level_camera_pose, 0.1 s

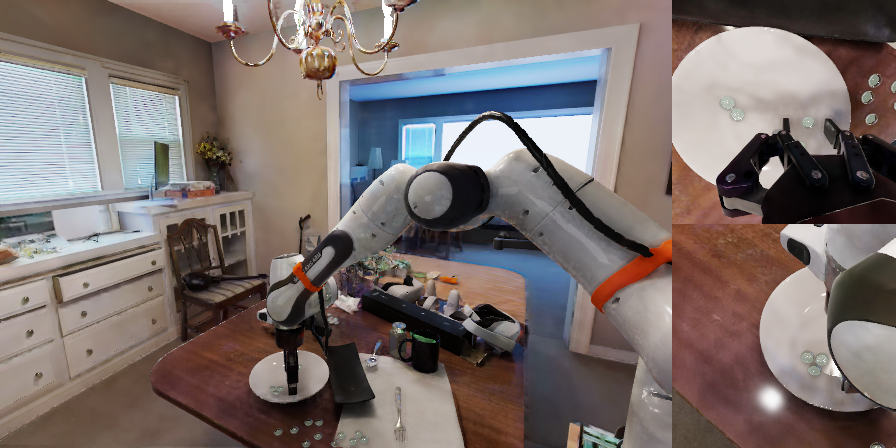R -115 585 750, 3 100 -8, 21 -9 -97, 50. Camera 621, 0 20 98, 100 0 0
R471646438503600492521491403050

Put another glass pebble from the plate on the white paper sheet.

R471649438502600493521493402049
